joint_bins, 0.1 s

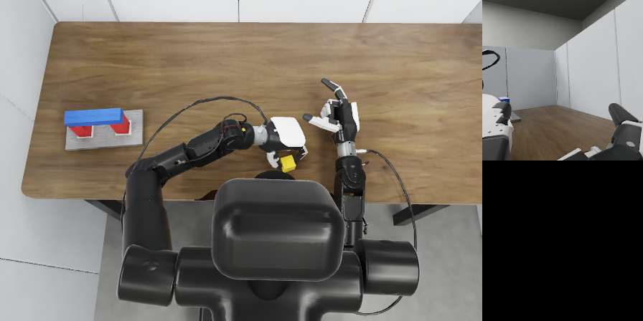R joints 1 -4 -1 -13 14 14 3, 447 -169 128, 48 80 37, 87 -49 -6, 105, tips -4 73 186, -4 199 180, -14 122 115, -33 124 111, -52 127 109. L joints -34 12 -52 -6 30 -1 -42, 307 -90 24, -37 -12 -92, 28 -96 1, 33, tips 9 116 181, 8 168 177, 17 124 114, 36 124 110, 55 127 108. Camera -38 35 1065, 32 0 -95, -3 -100 -2

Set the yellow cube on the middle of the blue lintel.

128 128 128 128 128 128 128 255 128 128 128 128 128 128 128 128 128 128 128 128 128 128 128 128 133 132 119 124 135 123 29 128 128 128 128 128 128 128 128 128 128 128 128 128 128 128
